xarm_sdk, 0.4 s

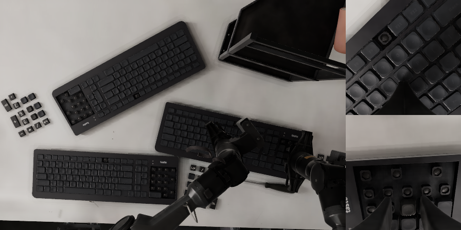R 276 -311 26, -4 1 -100, -98 18 4, 31. L 314 -125 26, 8 -10 -99, -80 -60 0, 0. Camera 470 14 872, -10 2 -99, 3 -100 -2
right.set_servo_cartesian([276.0, -311.1, 25.9, 177.9, 0.3, -100.2])
right.set_gripper_position(264)
left.set_servo_cartesian([314.3, -125.1, 25.5, -179.8, -7.5, -53.2])
left.set_gripper_position(0)

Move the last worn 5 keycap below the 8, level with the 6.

right.set_servo_cartesian([274.5, -310.8, 23.8, 180.3, 0.1, -100.2])
right.set_gripper_position(0)
left.set_servo_cartesian([306.2, -114.6, -1.3, -179.9, -3.7, -53.3])
